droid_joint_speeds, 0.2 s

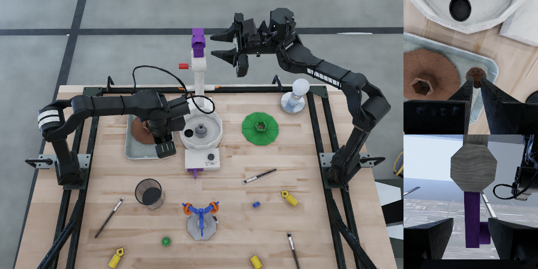R joints -48 103 85 17 -49 -5, 292 -28 369, -3 100 0, -100 -3 -8, 48. L joints 21 105 78 -61 0 5, 123 147 83, 1 -4 -100, -96 -28 0, 10. Camera -294 4 1020, 42 1 -91, 0 -100 -1

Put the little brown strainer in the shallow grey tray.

[0.00, 0.00, 0.00, 0.00, 0.00, 0.00, 0.39, -0.03, -0.11, -0.45, 0.17, 0.00, -0.01, 1.00]
